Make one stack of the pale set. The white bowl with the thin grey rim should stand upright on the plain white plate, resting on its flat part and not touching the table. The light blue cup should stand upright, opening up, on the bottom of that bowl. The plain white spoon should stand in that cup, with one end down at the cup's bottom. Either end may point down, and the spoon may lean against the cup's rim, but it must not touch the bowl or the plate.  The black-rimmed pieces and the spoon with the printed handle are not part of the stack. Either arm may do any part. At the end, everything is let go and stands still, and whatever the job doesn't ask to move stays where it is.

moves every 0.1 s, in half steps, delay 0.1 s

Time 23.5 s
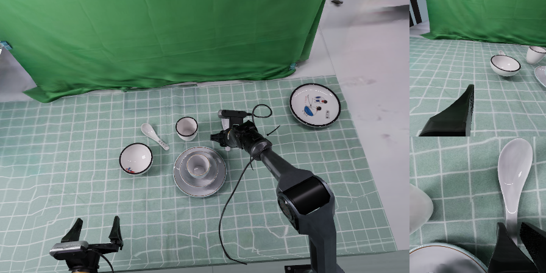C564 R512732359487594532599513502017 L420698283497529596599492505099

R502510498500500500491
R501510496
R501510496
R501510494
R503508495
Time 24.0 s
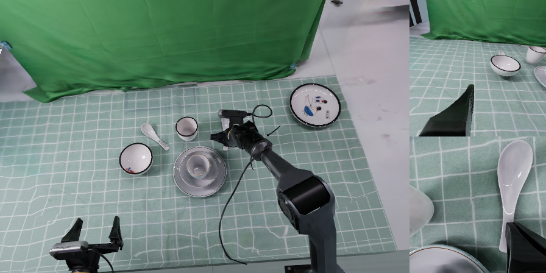C564 R512732359487593533599513502000 L420698283497529596599492505099

R503508496
R501508496
R501508496
R501508496
R503506496
R501506496
R501506496
R501506496
R501506496
R501506496
R501504496
R501504496
R501504496
R500504498
R501504496
R501496496500500500514
R501488496500500500512
R496486497498506491532
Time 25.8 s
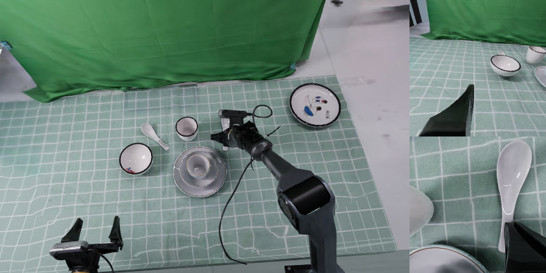C564 R512732359487593533599513502008 L420698283497529596599492505099

R490480500499510484524
R487476502500512482511
R487474504503510484500
R491474504504506491500
R494474507505502497500
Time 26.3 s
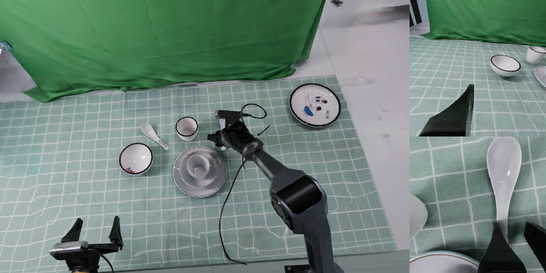C564 R512733359498595532600503495035 L420698283497529596599492505099

R494474507
R494476507
R494474507
R494476509
R494478509
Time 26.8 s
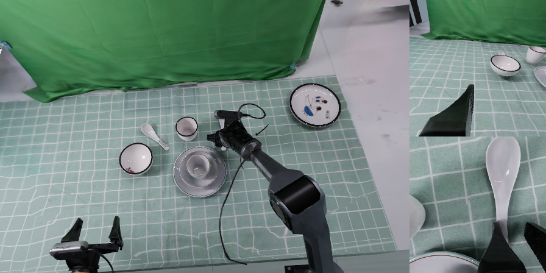C564 R512732358501595531600501494035 L420698283497529596599492505099

R494480509
R494484509505500503500
R494486507
R494488507
R495490505
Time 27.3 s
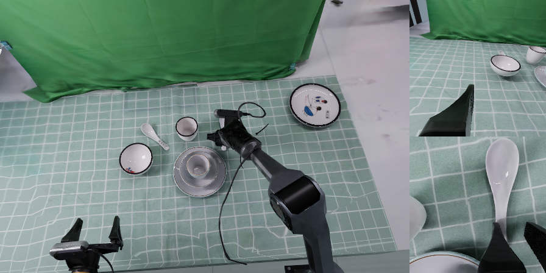C564 R512731359501595531600501494035 L420698283497529596599492505099

R495492503
R498496502
hold
hold
hold
